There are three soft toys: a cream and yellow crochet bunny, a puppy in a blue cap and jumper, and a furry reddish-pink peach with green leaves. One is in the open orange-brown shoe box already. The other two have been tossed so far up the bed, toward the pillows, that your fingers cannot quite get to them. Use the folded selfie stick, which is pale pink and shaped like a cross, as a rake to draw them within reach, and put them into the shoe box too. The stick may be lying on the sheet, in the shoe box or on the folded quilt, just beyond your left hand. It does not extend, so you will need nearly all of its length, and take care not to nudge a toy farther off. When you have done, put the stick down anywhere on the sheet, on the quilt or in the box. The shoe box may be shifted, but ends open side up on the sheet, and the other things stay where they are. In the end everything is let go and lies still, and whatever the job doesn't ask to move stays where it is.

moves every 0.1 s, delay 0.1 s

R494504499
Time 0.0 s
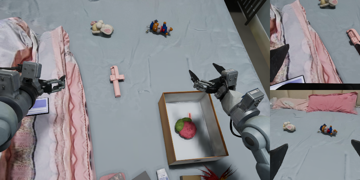C562 R570645352465530589594507535101e637655210 L442649341508560580600500490101e364615224

R488509498499501500500
R471522494498501500460
R459530492497502499460e507468510
R448539489496501499464e509448522
R444542488496501498483
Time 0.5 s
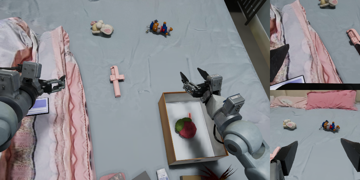C562 R561651351469531590595508530073e638649212 L442649341508560580600500490101e364615224

R443547486495502498494
R443546486495501498500
R444548486494501498500
R445547487495502498500e447460597
R443545487495501499500
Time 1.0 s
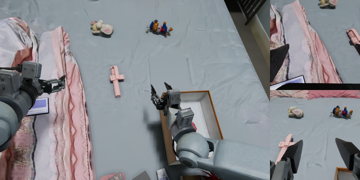C562 R532673345476536590597507523056e625608250 L442649341508560580600500490101e364615224

R443544487495501499500
R446541489496502499500
R446541489496502500500e440538561
R454535492497502500500e454543544
R461530494497502501500
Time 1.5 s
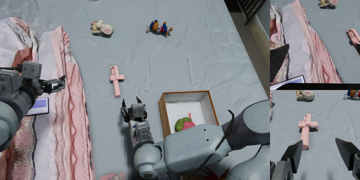C562 R505694338480543588598507519056e593611287 L442649341508560580600500490101e364615224

R475519497
R487510498
R496504500e502514502
R498501500e505511500
R502501500
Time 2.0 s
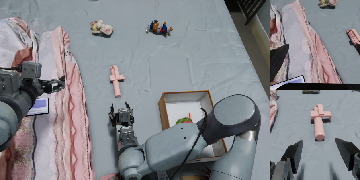C562 R495700336481544588598508518056e582622295 L442649341508560580600500490101e364615224

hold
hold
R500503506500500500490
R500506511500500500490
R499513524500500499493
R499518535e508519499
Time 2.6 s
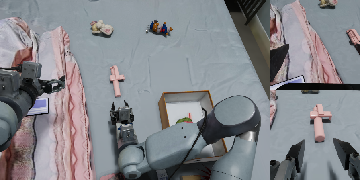C562 R495701338481544588598508518049e583623294 L442649341508560580600500490101e364615224

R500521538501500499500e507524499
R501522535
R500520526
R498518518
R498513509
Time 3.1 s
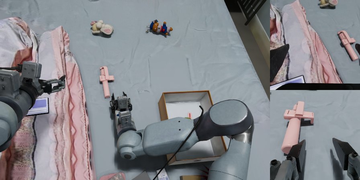C562 R494711354481544588598507518047e584632295 L442649341508560580600500490101e364615224

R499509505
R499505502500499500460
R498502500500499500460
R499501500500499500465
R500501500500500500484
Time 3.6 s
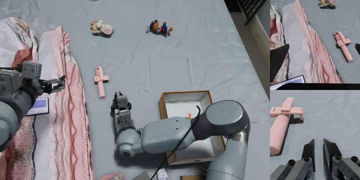C562 R493715357480544588598507519009e583634295 L442649341508560580600500490101e364615224

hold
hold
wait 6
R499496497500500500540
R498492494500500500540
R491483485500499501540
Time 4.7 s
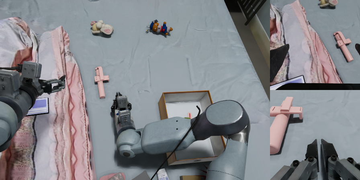C562 R493715357481544588598507518008e583634295 L442649341508560580600500490101e364615224

R486478478499498501529
R476477471499497500516
R470477468499497500507
R468482470499497501500
R473486475499497501500
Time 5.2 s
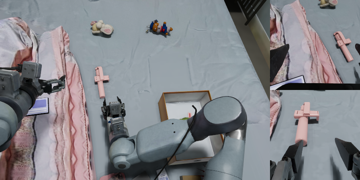C562 R485705344479545587598507520055e578630297 L442649341508560580600500490101e364615224

R482491483
R490493491
R496497497
R498498499
hold
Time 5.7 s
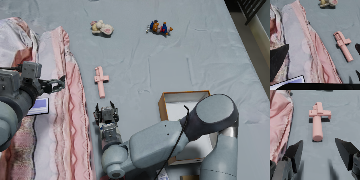C562 R478702337477546586597508522055e572629298 L442649341508560580600500490101e364615224

hold
R499501505500500500491
R498504509500501500491
R496510521500501500494
R493516529
R496518532500502500500
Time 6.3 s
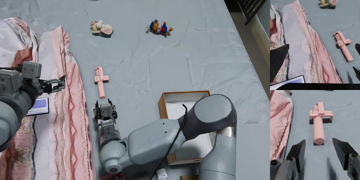C562 R476705343477546586597508522047e571630299 L442649341508560580600500490101e364615224

R496520530
R497519522
R499517515
R499513508
R500508505
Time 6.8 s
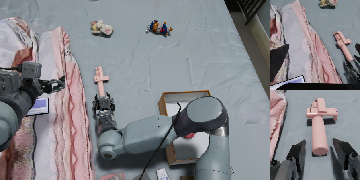C562 R474713354478546586598508521047e568636299 L442649341508560580600500490101e364615224

R500504502500500500460
R500502501500500500460
R499501500500500500465
R500501500500500500474
R500501500500500500474
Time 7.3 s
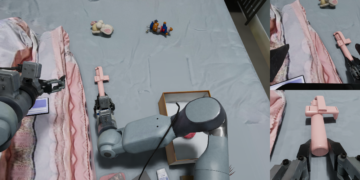C562 R474715355478546586598508520027e568637299 L442649341508560580600500490101e364615224

R500501500500500500474
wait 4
R500495500
R500489500
R503476506501498497490
R505464513502497495490
R511462529504494488490
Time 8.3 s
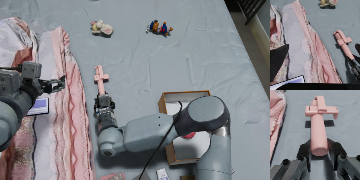C562 R475710356479547586597504522027e569632299 L442649341508560580600500490101e364615224

R515466539506490482490
R524471551507489478490
R526474556507488476490
R528474558508489476490
R529474558508489476490
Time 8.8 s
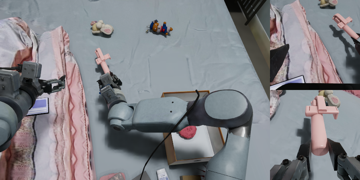C562 R482699376477547585585467541027e574616296 L442649341508560580600500490101e364615224

R528475558508488475490
R527473558508488475490
R528473558508489475490e492485497
R529473559508489475490e491491499
R522477558507490478490
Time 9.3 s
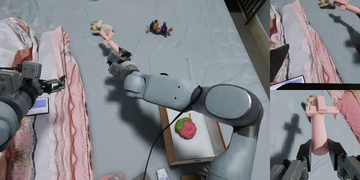C562 R494691404476545586548429551027e569605294 L442649341508560580600500490101e364615224

R515477558507491481490
R497483556505494487490
R486491555503498493490
R476495546503499497490e467541514
R479494540e471544511
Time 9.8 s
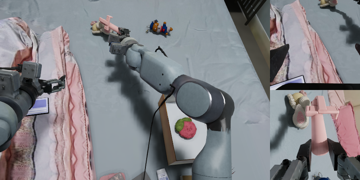C562 R492687430476545586521416550027e554611298 L442649341508560580600500490101e364615224

R488495526
R493493516
R500493508
R501495503
R500496501
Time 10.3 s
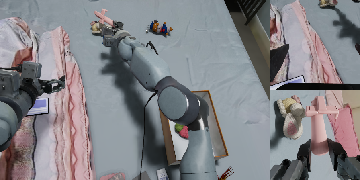C562 R486687439477544587522415548027e546623300 L442649341508560580600500490101e364615224

R500496501
R500496501
R500496501
R501497501
R501497501
R501498501
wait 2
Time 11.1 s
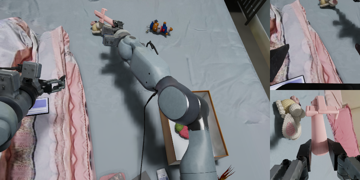C562 R486686439477543587522415548027e546623300 L442649341508560580600500490101e364615224

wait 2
R500505501498499499490
R499509501496498498490
R498518502494497495490
R496525502493495493490
R502519498495497496490
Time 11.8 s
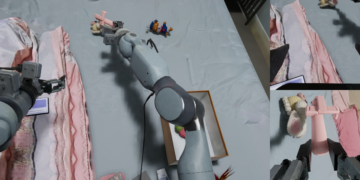C562 R486690440476550583514417554027e545625300 L442649341508560580600500490101e364615224

R509514492496500501490
R514512481496502498490
R516513472495505497490
R512514460493509496490
R509515453492512496490e524479495
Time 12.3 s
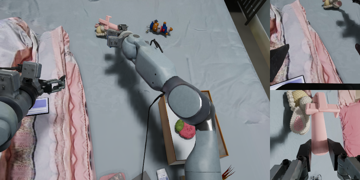C562 R494692434484555582514419557027e552623300 L442649341508560580600500490101e364615224

R502513448492513496490e517483495
R502510447492514497490
R501506448493512498490
R505502450494510498490
R513499452496505494490
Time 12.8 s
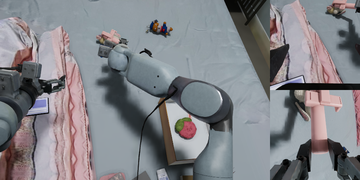C562 R499694410507565576528426561027e557608297 L442649341508560580600500490101e364615224

R517497455497501495490
R518500455497500498490
R518501455
R513493462e505468480
R509484470e495464477
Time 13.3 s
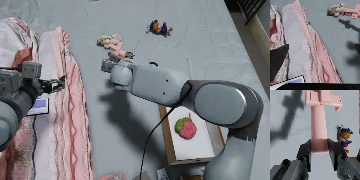C562 R508692389512567573527427563027e559589288 L442649341508560580600500490101e364615224

R509467490
R512463501501500499490
R530473515503502500490
R545488523504503501490e509493492
R560501527505504501490e513500498
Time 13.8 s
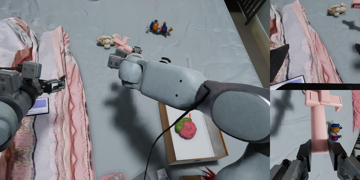C562 R514678387512565575526425561027e562577279 L442649341508560580600500490101e364615224

R563503530506503501490
R565507530505504502490
R564509529505504502490
R563507530505503501490
R565507530505504501490
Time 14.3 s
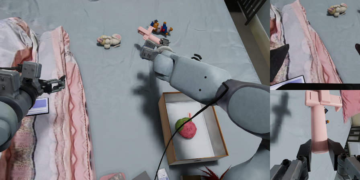C562 R546679406513557581533420551027e573583281 L442649341508560580600500490101e364615224

R557507533505504502490
R550507536504503502490
R526507547503502501490
R508506557
R489504557
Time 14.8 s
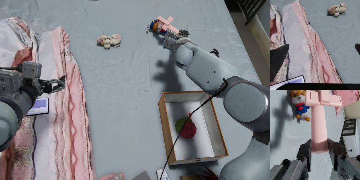C562 R567683427515553584537419544027e576596288 L442649341508560580600500490101e364615224

R488500554
R493499537
R496497522
R500499509
R498501503e502507501
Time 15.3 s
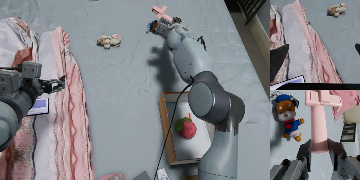C562 R562683446515551584537418543027e564614298 L442649341508560580600500490101e364615224

R498503500e503504500
R500504499
R501504499
R500504499
R499502499
